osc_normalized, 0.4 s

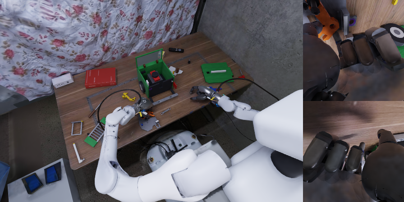R 427 -191 34, 27 44 -86, -86 52 -1, 39, tips -66 -137 233, -65 -187 232, -25 -142 141, -5 -144 132, 11 -151 128. L 444 154 33, 1 -2 -100, 73 -68 2, 24, tips -69 147 215, -71 184 219, -35 149 126, -22 154 116, -3 163 109. Camera 30 341 963, 46 -23 -86, -45 -89 0

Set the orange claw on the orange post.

[0.000, 0.000, 0.000, 0.000, 0.000, 0.000, 0.11, 0.000, 0.000, 0.000, 0.000, 0.000, 0.000, 0.000, 0.000, 0.000, 0.000, 0.000, 0.000, 0.000, 0.000, 0.000, -0.002, 0.005, -0.043, 0.013, -0.007, 0.011, 1.00, 0.000, 0.000, 0.000, 0.000, 0.000, 0.000, 0.000, 0.000, 0.000, 0.000, 0.000, 0.000, 0.000, 0.000, 0.000]
